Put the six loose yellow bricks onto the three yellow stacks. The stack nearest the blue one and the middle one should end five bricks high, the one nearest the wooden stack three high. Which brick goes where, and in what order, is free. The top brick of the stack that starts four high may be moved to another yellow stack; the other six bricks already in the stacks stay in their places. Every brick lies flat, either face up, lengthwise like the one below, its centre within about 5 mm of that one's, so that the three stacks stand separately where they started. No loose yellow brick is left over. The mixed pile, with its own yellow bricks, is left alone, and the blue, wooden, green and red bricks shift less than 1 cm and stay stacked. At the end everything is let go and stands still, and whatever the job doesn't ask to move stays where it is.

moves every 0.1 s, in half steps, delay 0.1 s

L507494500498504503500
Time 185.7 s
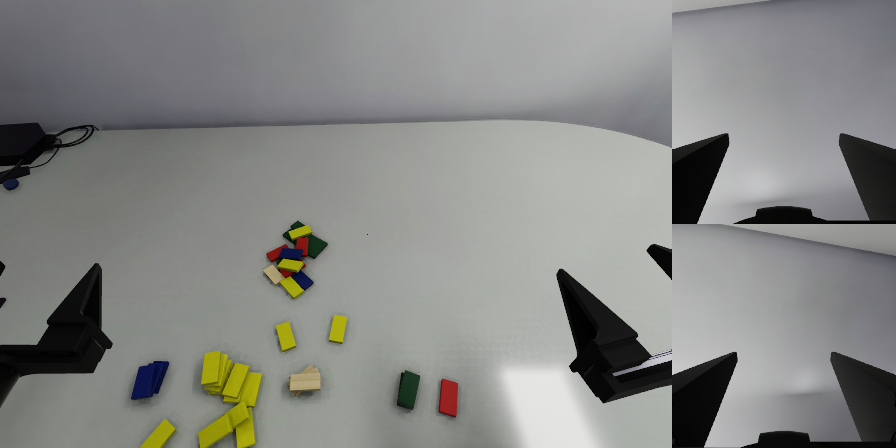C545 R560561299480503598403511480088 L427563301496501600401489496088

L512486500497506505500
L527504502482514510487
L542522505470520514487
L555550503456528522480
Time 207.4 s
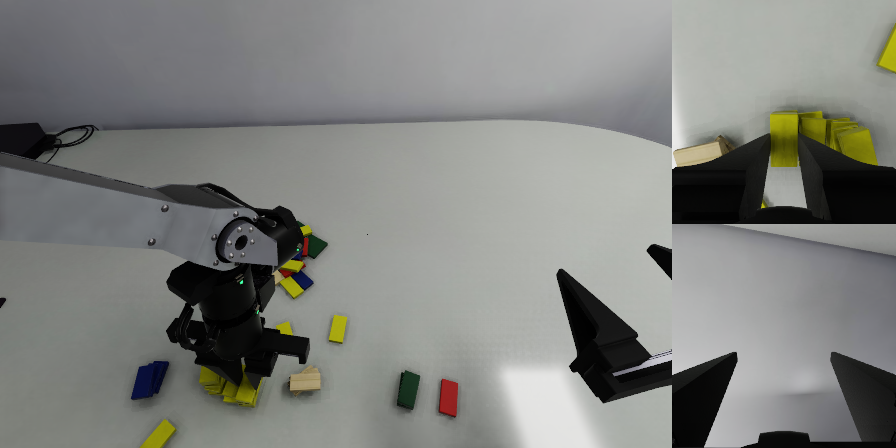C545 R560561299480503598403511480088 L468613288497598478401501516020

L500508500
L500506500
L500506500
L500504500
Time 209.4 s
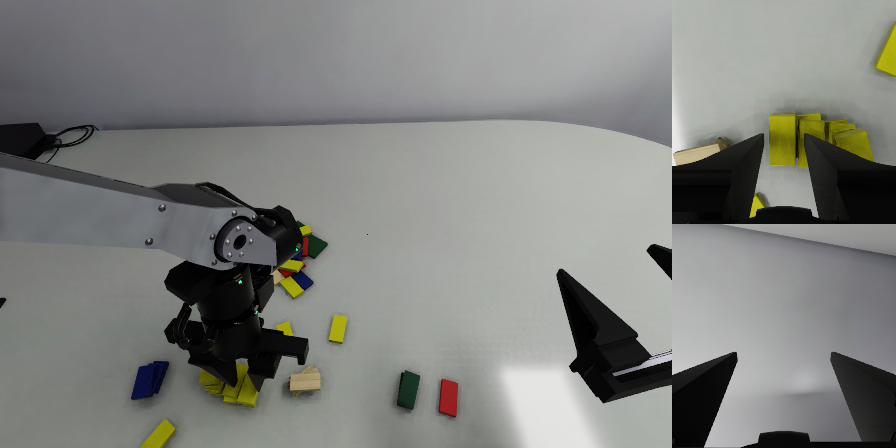C545 R560561299480503598403511480088 L468612288498598479401500514032

L450490471497440498511
L437500461495424497511
L426506456495414497515
L423510453495410497510
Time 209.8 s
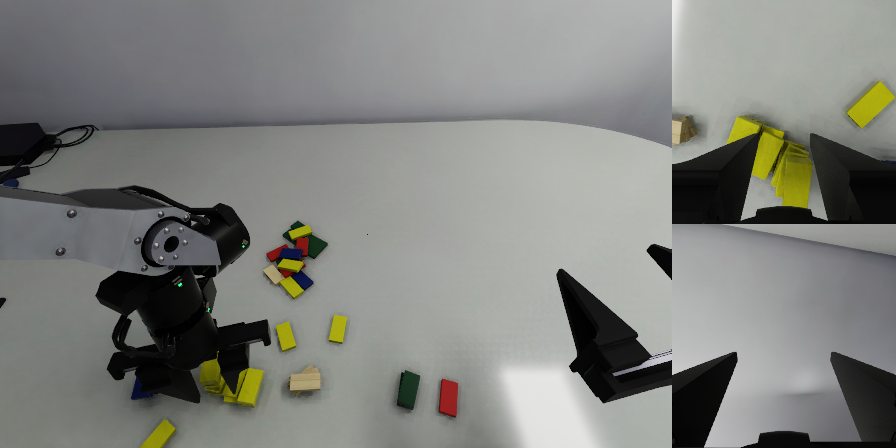C545 R560561299480503598403511480088 L458610283508597478405500469043

L428512453495414497508
L435514457497422498500
L453512469498444496500
L470508477499462497500
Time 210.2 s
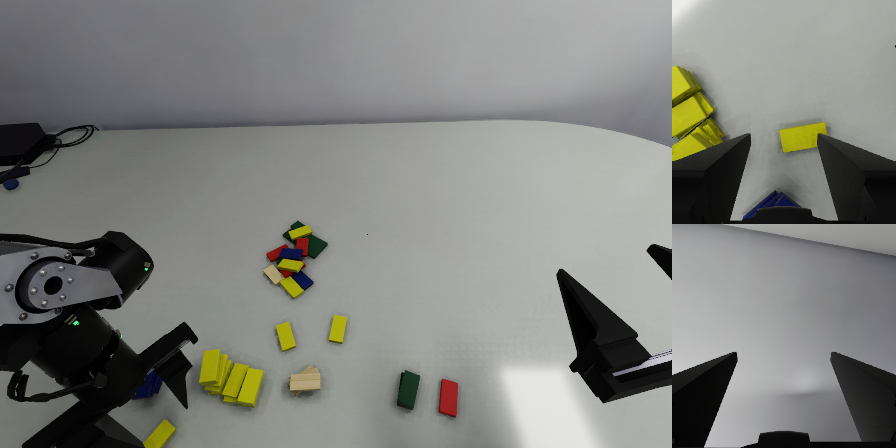C545 R560561299480503598403511480088 L444612276520597484437500422053

L487502490501480498500
L498500496501494498500
hold
hold
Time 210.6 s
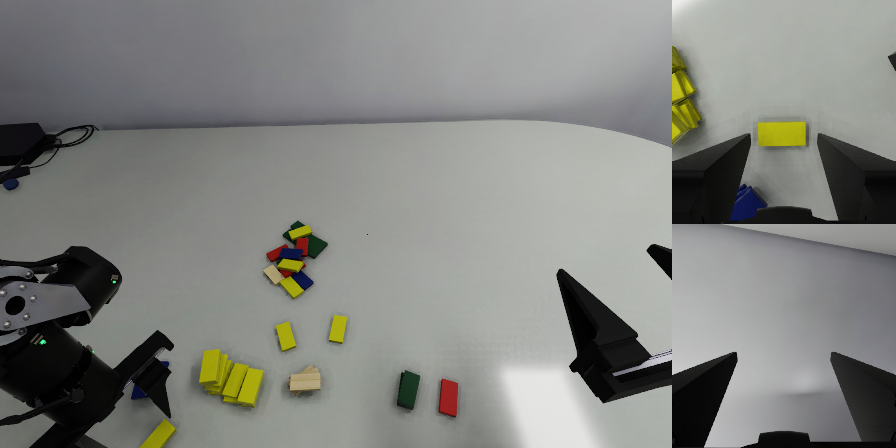C545 R560561299480503598403511480088 L441613274522597486447500415053

hold
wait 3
L502502501
L499506502
L500512500
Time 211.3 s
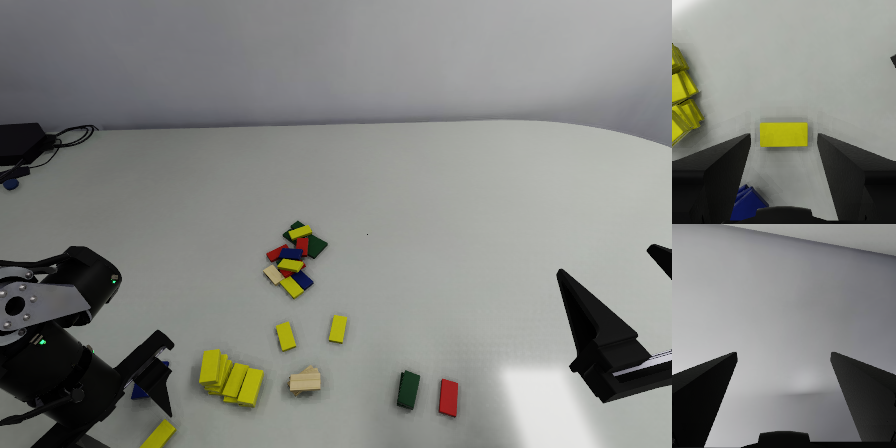C545 R560561299480503598403511480088 L442613274522597487447501415053

L500518500
L501522498
L500522496
L500516496
